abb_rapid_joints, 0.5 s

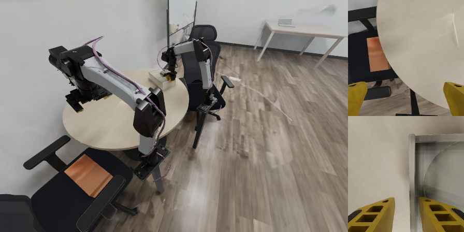R joints 1 112 90 -65 -11 -77, 376 -270 85, 4 20 -98, 98 -20 0, 29. L joints 13 76 97 -83 5 11, 271 360 303, 48 2 -88, 2 -100 -2, 94. Camera -254 450 660, 42 -53 -74, -77 -64 2
T_ROB_R: MoveAbsJ [1.4,112.0,89.6,-65.3,-11.4,-76.9], vmax, fine, tool0;
T_ROB_R: g_MoveTo 28.8;
T_ROB_L: MoveAbsJ [13.2,76.2,97.1,-82.9,4.8,11.0], vmax, fine, tool0;
T_ROB_L: g_MoveTo 94.4;

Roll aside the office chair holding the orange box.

T_ROB_R: MoveAbsJ [0.3,109.7,96.3,-72.3,-11.9,-77.7], vmax, fine, tool0;
T_ROB_R: g_MoveTo 65.7;
